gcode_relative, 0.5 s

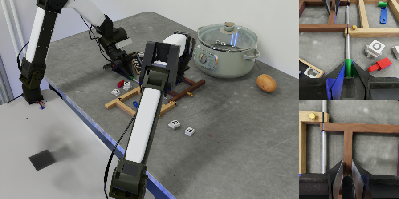R 414 27 14, -3 34 -94, 100 9 0, 14. L 356 187 13, 7 -80 -60, -100 -10 1, 14. Camera -263 -715 736, 49 62 -61, 78 -62 0

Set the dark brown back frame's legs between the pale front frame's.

T1 G91 G1 X0.0 Y0.0 Z0.0 A0.0 B0.0 C0.0 S0.0
T2 G91 G1 X0.9 Y-12.7 Z-0.4 A0.0 B0.0 C0.0 S0.0
